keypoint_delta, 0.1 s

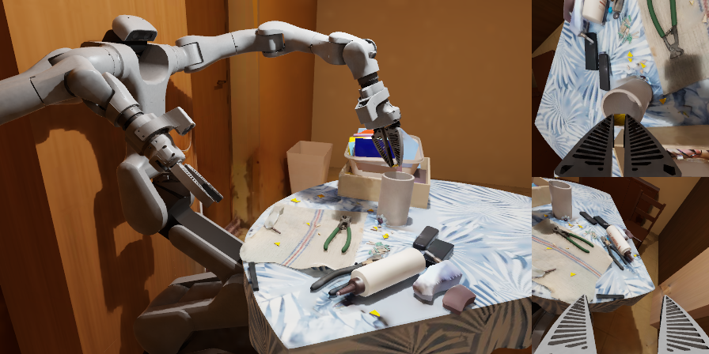R -117 319 729, 71 65 -26, -2 -34 -94, 119. L 385 323 1017, 36 92 -16, -70 39 60, 17. Camera 510, 0 34 94, 100 0 0

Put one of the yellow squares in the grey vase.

L507525490502498498495502503
